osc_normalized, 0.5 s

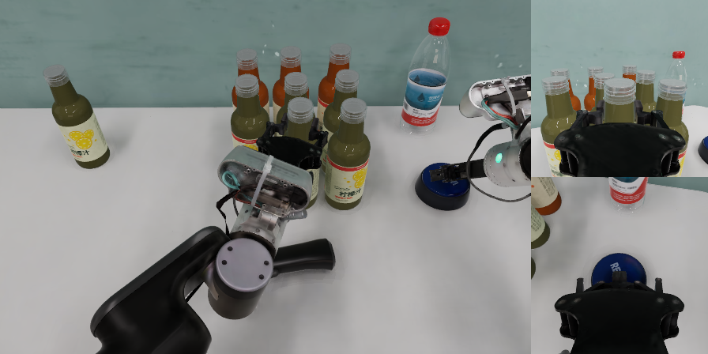R 586 -275 59, 64 7 -77, 11 -99 0, 0. L 588 -25 173, 94 -34 1, -34 -94 0, 36. Camera 110 25 588, 68 0 -73, -4 -100 -4

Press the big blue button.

[0.000, 0.000, 0.000, 0.000, 0.000, 0.000, 1.00, 0.002, -0.003, -0.034, 0.000, 0.000, 0.000, 1.00]
